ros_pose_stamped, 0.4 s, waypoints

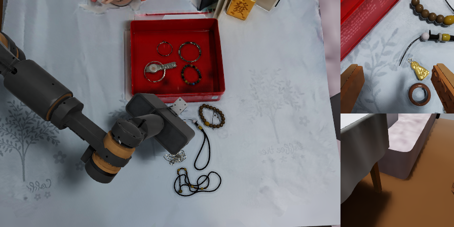R 352 -427 95, 93 0 -38, 0 -100 2, 72. L 611 52 77, 42 15 -89, 35 -94 0, 44. Camera 501 -93 762, 15 22 -96, 90 -44 3
right_pose: {position: {x: 0.3525, y: -0.4267, z: 0.0948}, orientation: {x: 0.831, y: 0.005, z: 0.557, w: 0.006}}
right_gripper: {position: 0.0719}
left_pose: {position: {x: 0.6110, y: 0.0520, z: 0.0770}, orientation: {x: -0.958, y: -0.171, z: -0.228, w: 0.040}}
left_gripper: {position: 0.0436}

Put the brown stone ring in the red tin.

right_pose: {position: {x: 0.3525, y: -0.4268, z: 0.0948}, orientation: {x: 0.831, y: 0.006, z: 0.557, w: 0.006}}
left_pose: {position: {x: 0.5761, y: 0.0102, z: 0.0526}, orientation: {x: -0.961, y: -0.167, z: -0.219, w: 0.041}}
left_gripper: {position: 0.0433}
